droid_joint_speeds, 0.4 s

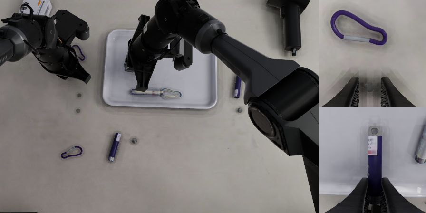R joints 36 135 -105 23 52 116, 369 64 52, 3 40 -92, -100 2 -3, 11. L joints -12 119 -67 -6 38 25, 374 215 13, 11 -8 -99, -55 -84 0, 20. Camera -6 11 856, 33 -1 -94, 1 -100 1

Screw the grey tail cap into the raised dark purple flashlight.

[0.02, 0.10, -0.17, 0.01, 0.06, 0.05, 0.90, 0.00, 0.00, 0.00, 0.00, 0.00, 0.00, 0.80]
